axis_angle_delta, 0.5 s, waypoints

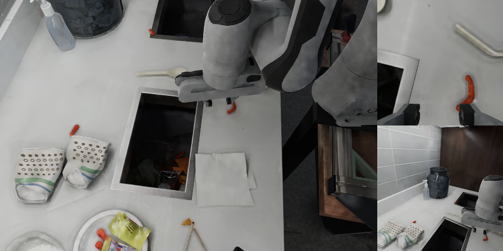R 309 93 43, -3 -1 -100, -96 -29 3, 39. Camera 312 501 667, 8 -46 -88, -98 -18 0

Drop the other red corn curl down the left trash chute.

position: -2.3 -1.3 1.1; rotation: 0.39 -0.77 0.50 2.0; gripper: 4.3
